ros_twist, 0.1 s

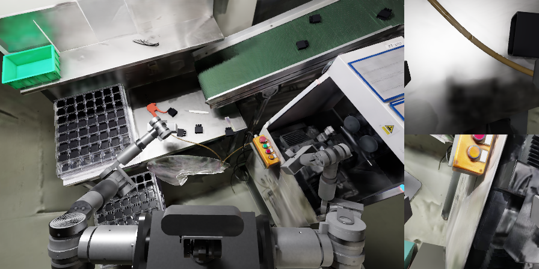R 377 -411 238, 32 3 -95, 62 -76 18, 80. L 602 233 100, 30 -1 -95, 2 -100 1, 80. Camera 10 -6 1275, 44 2 -90, 1 -100 -2

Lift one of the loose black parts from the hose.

right_twist: {linear: {x: 0.000, y: 0.000, z: 0.000}, angular: {x: 0.00, y: 0.00, z: 0.00}}
right_gripper: {position: 0.080}
left_twist: {linear: {x: 0.056, y: -0.136, z: -0.071}, angular: {x: 0.06, y: -0.27, z: -0.21}}
left_gripper: {position: 0.080}
